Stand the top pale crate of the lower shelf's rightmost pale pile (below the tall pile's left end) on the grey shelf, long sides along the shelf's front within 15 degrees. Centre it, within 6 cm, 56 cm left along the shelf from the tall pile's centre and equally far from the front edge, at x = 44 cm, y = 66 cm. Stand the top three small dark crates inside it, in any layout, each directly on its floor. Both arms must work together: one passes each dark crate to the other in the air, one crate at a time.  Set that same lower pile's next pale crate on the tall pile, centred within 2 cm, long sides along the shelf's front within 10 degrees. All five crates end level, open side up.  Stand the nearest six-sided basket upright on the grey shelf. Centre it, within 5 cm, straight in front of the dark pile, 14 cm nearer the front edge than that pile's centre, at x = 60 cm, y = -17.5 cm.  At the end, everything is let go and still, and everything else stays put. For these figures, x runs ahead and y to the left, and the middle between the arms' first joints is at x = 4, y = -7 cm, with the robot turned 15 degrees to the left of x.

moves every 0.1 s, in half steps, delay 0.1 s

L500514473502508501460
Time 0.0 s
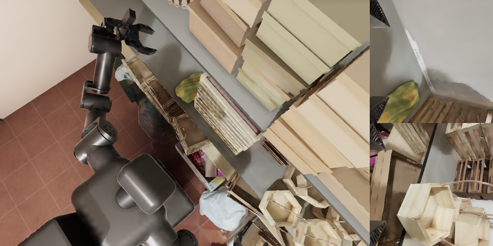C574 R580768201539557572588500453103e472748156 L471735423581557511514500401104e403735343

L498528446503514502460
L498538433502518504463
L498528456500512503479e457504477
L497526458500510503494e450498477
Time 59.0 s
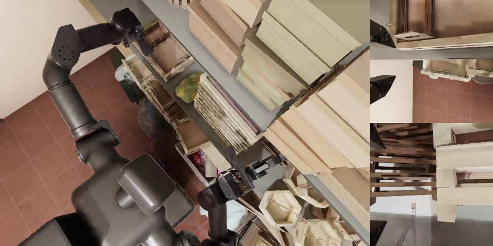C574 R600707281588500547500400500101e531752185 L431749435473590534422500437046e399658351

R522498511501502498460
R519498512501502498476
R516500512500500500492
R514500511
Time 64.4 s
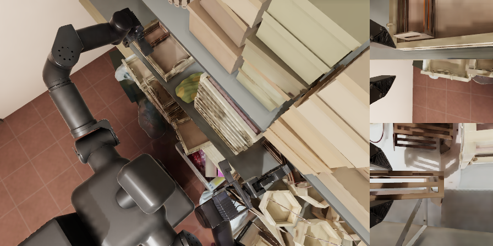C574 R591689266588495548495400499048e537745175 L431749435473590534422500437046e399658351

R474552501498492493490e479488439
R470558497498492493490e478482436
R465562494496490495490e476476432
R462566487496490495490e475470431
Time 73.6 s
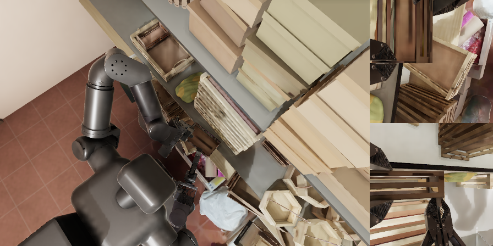C574 R521774296535497594499400497048e497750154 L510767321528590533424500565003e450648342

hold
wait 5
R499500502500500500540
R499500502500500500540
R500500500500500500540
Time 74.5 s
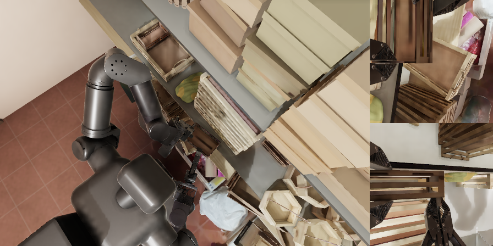C574 R522774296535497594498400497059e497750154 L510767321529590533424500565003e450648343

R498502499500500500534
R500502500500500500520
R500502500500500500512
hold
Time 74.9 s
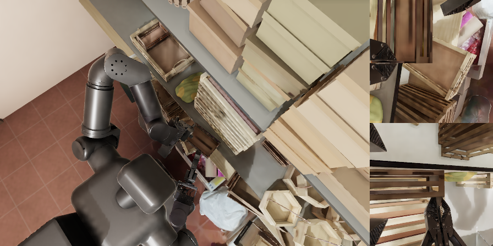C574 R521774296535497594498400497100e497750154 L510767321529590533424500565003e450648343

hold
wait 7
L478492519500494500498
L457484540500488500498
L448478549500488500498
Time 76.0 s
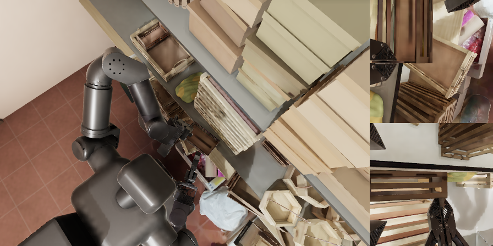C574 R522774296535497594498400497103e497750154 L507766324528590534422500563003e446647343

L448476549500488500498
L448476549500486500498
L450476550501486498498
L450476550501488498498
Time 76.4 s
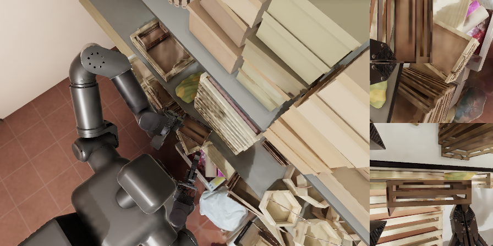C574 R522774296535497594498400497103e497750154 L496762334524590536417500556003e431644345

L448476549500488500498
L450476550501488498498
L451476551501486498498
L450476550500486497498
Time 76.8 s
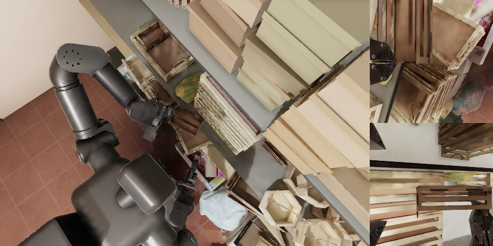C574 R522774296535497594498400497103e497750154 L486759343520590538413499548003e415641343

L454474551500486497498
L458474556501484498498
L460476560502482497498
L463480555502484497498
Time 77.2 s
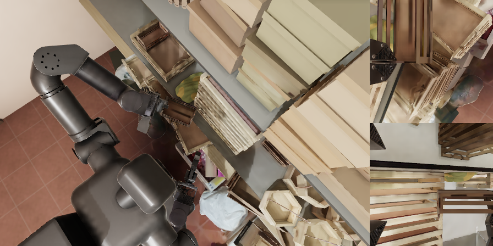C574 R522774296535497594498400497103e497750154 L476755353516590540408499539003e402639338

L467482558501482498498
L467484563500480500498
L474486558501482498498
L477488560501480498498
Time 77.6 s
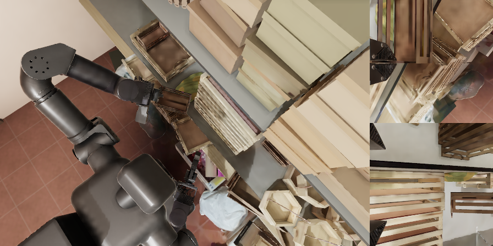C574 R522774296535497594498400497103e497750154 L469752365512590542404500527003e396638334

L476492565500476500498
L481494558500480500498
L487498558500478500498
L486500565500474500498
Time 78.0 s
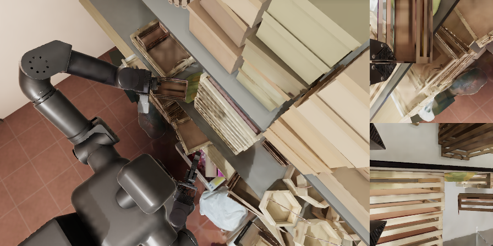C574 R522774296535497594498400497103e497750154 L465750377506590544401500512003e395638334

L491500561500476500498
L493500560500476500498
L493500565500474500498
L494502558500478500498
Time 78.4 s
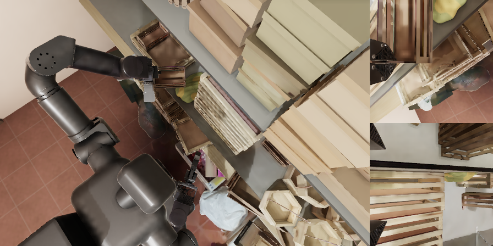C574 R521774296535497594498400497103e497750154 L462749390497590544400500494003e398641338

L494502558498478499498
L491502566497474500498
L494502561500476500498
L494504558500476500498
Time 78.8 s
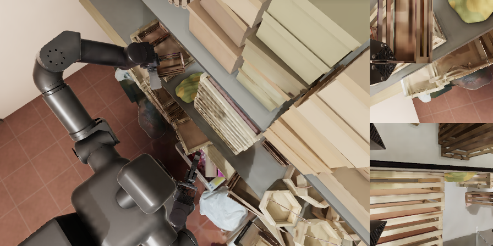C574 R521774296535497594498400497103e497750154 L460749403490590543403501476003e402644343

L492504564499474502498
L493502560500478500498
L494504558500478500498
L493504560498476499498
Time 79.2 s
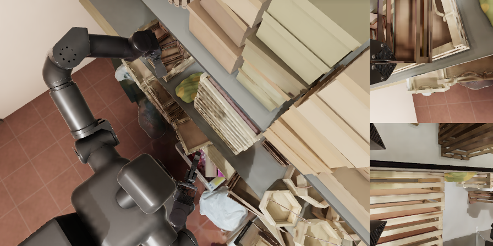C574 R521774296535497594498400497103e497750154 L458749416483590541409501460003e407648347

L494504558500478500498
L496506532499486502498
L498504526499490502498
L500500527500490500498
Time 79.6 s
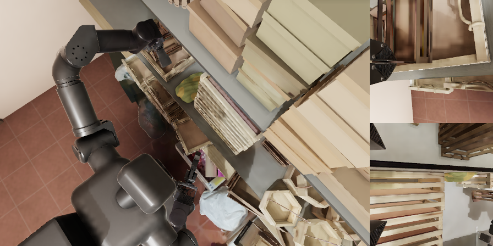C574 R521774296535497594498400497103e497750154 L457749425477590537415500447003e413652351

L498500529500490500498
L499502522500492500498
L501502518500494500498
L503502512500494500498
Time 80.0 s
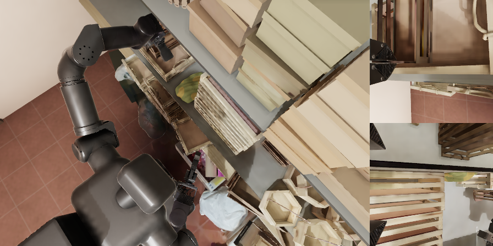C574 R521774296535497594498400497103e497750154 L456749431475590536419501442003e416654352

L502502511
L502500511499496502498
L502500511499496502498
L504500511500496500498
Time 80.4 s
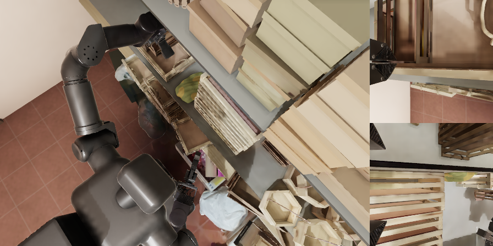C574 R521774296535497594498400497103e497750154 L456749433473590535421500439003e418656353

L502502504
hold
hold
hold
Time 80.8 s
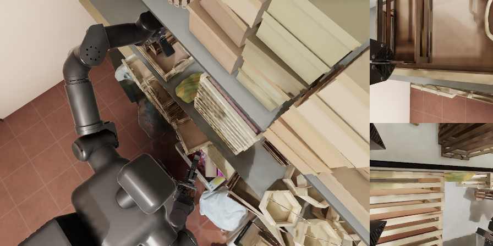C574 R521774296535497594498400497103e497750154 L456749434473590534422500437003e419657354

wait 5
L501530498
L501556498
L498558496
L495552496
L497544500
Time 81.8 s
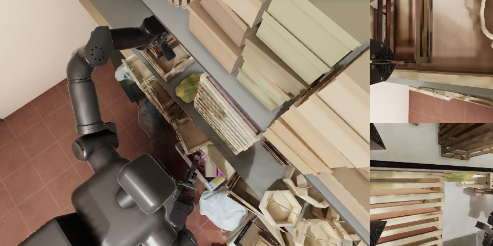C574 R521774296535497594498400497103e497750154 L456757434473590535422501438003e421660355

L494540501
L494532501
L497526500
L497520500
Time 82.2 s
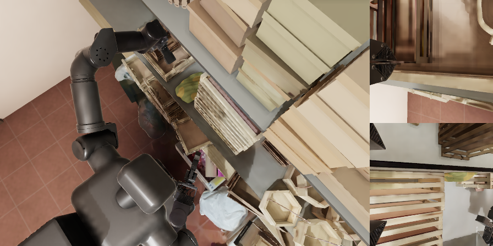C574 R521774296535497594498400497103e497750154 L456764434473590534422500438003e423663357

L495514504
L495512506
L494512508
L494512505
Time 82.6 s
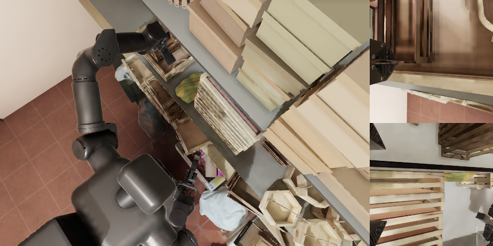C574 R521774296535497594498400497103e497750154 L456767435473590534422500438003e423665357

L492512507
L495508506
L498504503
hold
